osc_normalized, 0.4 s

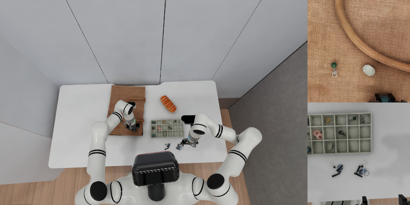R 213 -203 181, -11 0 -99, 0 -100 0, 59. L 348 133 42, -14 -4 -99, 1 -100 4, 16. Camera 68 11 1303, 35 -1 -94, -4 -100 0

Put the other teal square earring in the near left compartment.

[0.000, 0.000, 0.000, 0.000, 0.000, 0.000, -1.00, -0.017, -0.078, 0.129, -0.007, -0.012, 0.004, 1.00]
